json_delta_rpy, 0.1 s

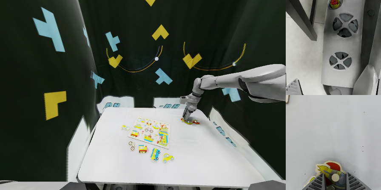R 459 -360 28, 2 10 -100, 99 -16 0, 30. L -117 216 -151, 24 -1 -97, 12 -99 4, 119. Base. Camera -118 24 598, 86 -1 -51, -1 -100 1

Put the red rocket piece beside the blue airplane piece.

{"right": {"position": {"x": -0.1, "y": 0.1, "z": -1.7}}}
